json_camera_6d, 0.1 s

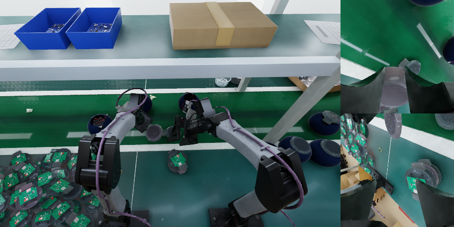R 24 123 726, -73 29 62, 69 29 67, 80. L -122 62 859, 2 13 99, 64 -76 9, 39. Camera 799, 0 -63 -77
{"right": {"position": [0.024, 0.123, 0.726], "rotation": [-0.011, -0.912, 0.411, 0.686, 0.292, 0.666], "gripper": 0.080}, "left": {"position": [-0.122, 0.062, 0.859], "rotation": [-0.768, -0.633, 0.097, 0.640, -0.764, 0.086], "gripper": 0.039}}

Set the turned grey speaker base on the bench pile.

{"right": {"position": [0.012, 0.102, 0.712], "rotation": [0.056, -0.840, 0.539, 0.517, 0.486, 0.705], "gripper": 0.081}, "left": {"position": [-0.111, 0.054, 0.823], "rotation": [-0.806, -0.559, 0.192, 0.543, -0.829, -0.135], "gripper": 0.023}}
